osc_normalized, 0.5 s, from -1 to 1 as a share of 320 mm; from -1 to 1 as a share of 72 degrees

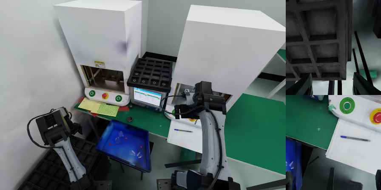R 274 -267 310, 45 3 -89, 1 -100 -3, 98. L 320 418 -27, -15 -21 -97, 92 -39 -6, 48. Camera -93 -21 829, 70 -4 -71, -3 -100 3

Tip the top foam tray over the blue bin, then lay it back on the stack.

[0.000, 0.000, 0.000, 0.000, 0.000, 0.000, -1.00, 0.000, -0.026, 0.073, 0.076, -0.048, -0.074, -0.39]
